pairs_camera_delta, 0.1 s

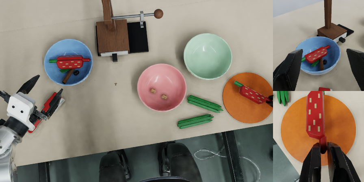R 366 28 778, -56 -17 81, 52 -84 18, 10. L -209 -11 685, 47 -78 41, 86 51 -2, 60. Camera 816, 0 -19 -98

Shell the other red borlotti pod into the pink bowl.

R: position x=+0 y=-4 z=-4 rotation rx=+1.0 ry=-0.4 rz=-0.1 grip=-10 | L: position x=+0 y=+0 z=+0 grip=+1
